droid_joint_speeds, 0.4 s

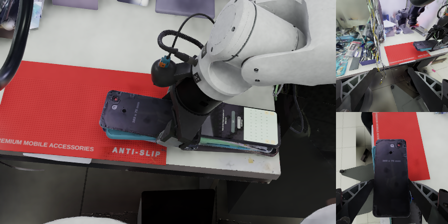R joints -7 -69 -19 -99 83 49 -5, 367 88 64, 10 35 -93, 97 -24 2, 75. L joints 123 -79 -153 -120 2 29 -83, 255 407 154, 74 -31 -59, -38 -92 1, 82. Camera -6 185 711, 51 -14 -85, -9 -99 12

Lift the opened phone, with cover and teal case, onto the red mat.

[-0.09, -0.18, 0.11, 0.09, 0.06, 0.08, -0.09, 0.58, 0.00, 0.00, 0.00, 0.00, 0.00, 0.00, 0.00, 0.00]
